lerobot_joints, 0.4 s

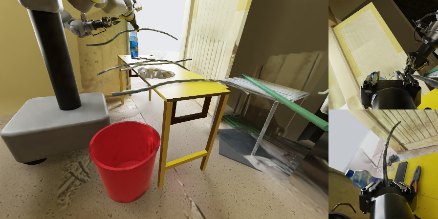R joints -28 66 -28 96 96 -19 23, 526 174 221, 49 77 -41, 32 -60 -74, 13. L joints 96 -47 -8 -112 15 -22 -48, 394 236 280, 96 -12 27, 3 -88 -48, 43. Camera 176 -1029 199, 42 78 -47, 90 -43 7
{"right_j1.pos": -27.5, "right_j2.pos": 66.5, "right_j3.pos": -27.7, "right_j4.pos": 96.0, "right_j5.pos": 96.4, "right_j6.pos": -19.1, "right_j7.pos": 22.6, "right_grip.pos": 15, "left_j1.pos": 95.8, "left_j2.pos": -46.5, "left_j3.pos": -8.4, "left_j4.pos": -112.2, "left_j5.pos": 15.1, "left_j6.pos": -22.3, "left_j7.pos": -47.5, "left_grip.pos": 49}

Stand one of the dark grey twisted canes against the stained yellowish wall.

{"right_j1.pos": -23.6, "right_j2.pos": 66.7, "right_j3.pos": -26.2, "right_j4.pos": 97.8, "right_j5.pos": 101.1, "right_j6.pos": -24.9, "right_j7.pos": 22.4, "right_grip.pos": 0, "left_j1.pos": 94.4, "left_j2.pos": -50.1, "left_j3.pos": -8.1, "left_j4.pos": -109.2, "left_j5.pos": 24.8, "left_j6.pos": -21.7, "left_j7.pos": -52.9, "left_grip.pos": 48}
